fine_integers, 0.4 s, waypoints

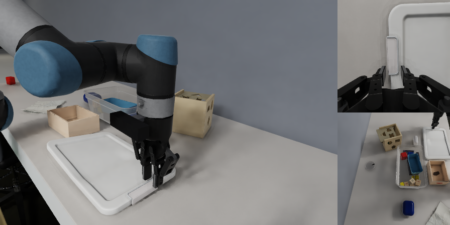R 368 -422 44, 2 2 -100, 1 100 2, 29. Camera 72 -748 348, 68 66 -32, 71 -70 6
36844,-42160,4401,90,31232,387,2946

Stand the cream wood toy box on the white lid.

36795,-41973,5181,71,31284,508,3372
